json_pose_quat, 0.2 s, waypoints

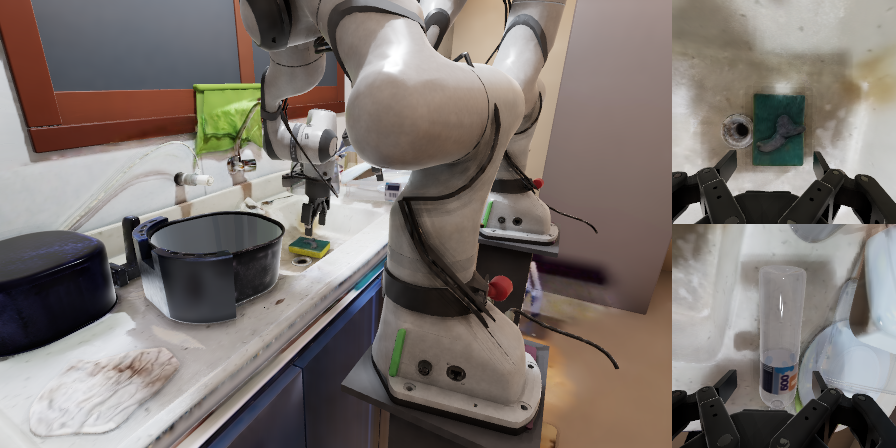R 370 -375 102, -6 -33 -94, 28 -91 30, 88. L 477 -131 -36, 9 1 -100, 14 -99 0, 88. Camera -123 747 384, 48 -80 -35, -86 -51 -1
{"right": {"position": [0.370, -0.375, 0.102], "rotation": [0.162, 0.976, 0.134, -0.052], "gripper": 0.088}, "left": {"position": [0.477, -0.131, -0.036], "rotation": [0.001, -0.996, -0.071, -0.046], "gripper": 0.088}}

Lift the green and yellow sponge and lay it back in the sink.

{"right": {"position": [0.371, -0.378, 0.103], "rotation": [0.166, 0.976, 0.131, -0.046]}, "left": {"position": [0.484, -0.133, -0.035], "rotation": [0.005, -0.995, -0.075, -0.059]}}
